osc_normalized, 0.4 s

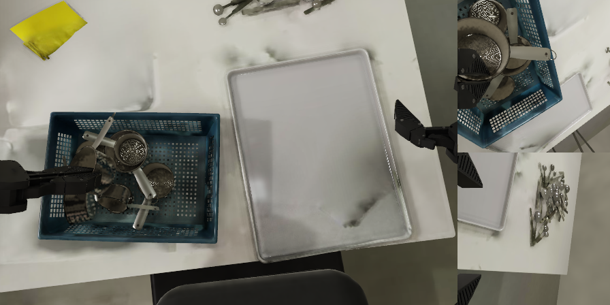R 378 -347 145, 79 20 -58, 25 -97 1, 108. L 296 256 120, 10 -71 -69, -59 -60 54, 7. Camera 163 -6 862, 20 1 -98, -12 -99 -4

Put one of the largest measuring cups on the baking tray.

[0.000, 0.000, 0.000, 0.000, 0.000, 0.000, -1.00, 0.003, 0.004, 0.171, 0.004, -0.004, 0.002, 1.00]
